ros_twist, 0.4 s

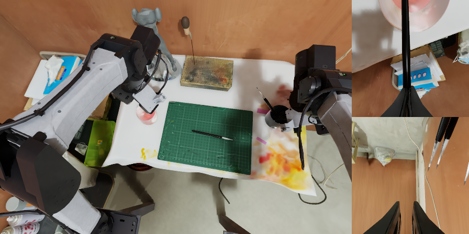R 353 -364 179, 12 -79 -60, 99 15 0, 16. L 394 213 125, 16 41 -90, -91 42 3, 4. Camera 133 -20 638, 35 12 -93, 15 -99 -8

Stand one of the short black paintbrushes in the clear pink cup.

right_twist: {linear: {x: 0.000, y: 0.000, z: 0.000}, angular: {x: 0.00, y: 0.00, z: 0.00}}
right_gripper: {position: 0.017}
left_twist: {linear: {x: -0.010, y: -0.014, z: -0.039}, angular: {x: 0.00, y: -0.01, z: 0.00}}
left_gripper: {position: 0.000}
